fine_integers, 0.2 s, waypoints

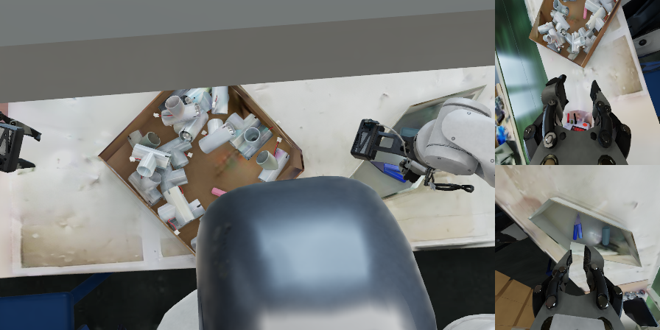R 318 -283 118, 4 7 -100, 91 -42 1, 22. L 369 383 234, 0 -67 -74, -91 30 -28, 42. Camera 126 32 1257, 18 -1 -98, -8 -100 0
31811,-28269,11801,-26109,-16769,-1084,2153,36854,38307,23435,14270,-21924,8481,4171

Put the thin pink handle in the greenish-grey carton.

32152,-27629,11800,-26096,-16772,-1077,2150,36862,38306,23444,14265,-21927,8502,4203
